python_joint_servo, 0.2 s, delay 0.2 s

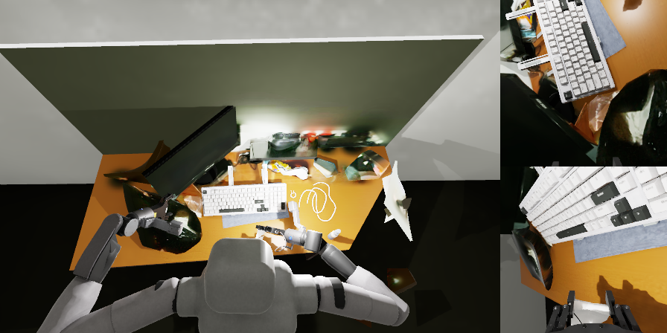R joints -25 60 -14 -131 117 28 -22, 272 -67 102, 32 75 -58, -5 -60 -80, 39. L joints -77 112 83 -130 -7 -6 -48, 341 318 233, 52 -31 -80, -77 24 -59, 70. Camera -8 0 1258, 46 -1 -89, -1 -100 1
right.servo_j([-0.428, 1.050, -0.241, -2.285, 2.034, 0.481, -0.376])
right.gripper.move(0.039)
left.servo_j([-1.352, 1.960, 1.446, -2.261, -0.123, -0.110, -0.840])
left.gripper.move(0.070)

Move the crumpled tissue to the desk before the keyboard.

right.servo_j([-0.395, 1.025, -0.282, -2.278, 1.990, 0.499, -0.379])
right.gripper.move(0.028)
